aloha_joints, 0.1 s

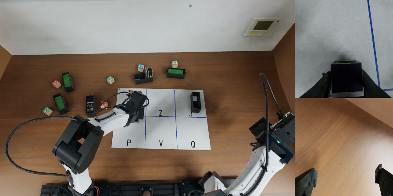R joints -51 60 52 -42 1 3, 182 -483 202, 38 -52 -77, -81 -59 0, 80. L joints -34 110 61 -14 -13 -22, 372 40 27, 49 -7 -87, -13 -99 0, 35. Camera -6 -3 899, 45 -2 -89, -3 -100 0
[-0.591, 1.913, 1.057, -0.240, -0.229, -0.392, 0.37, -0.897, 1.041, 0.907, -0.731, 0.023, 0.048, 0.83]

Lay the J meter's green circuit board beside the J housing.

[-0.584, 1.917, 1.080, -0.242, -0.217, -0.390, 0.22, -0.897, 1.041, 0.907, -0.731, 0.023, 0.048, 0.85]
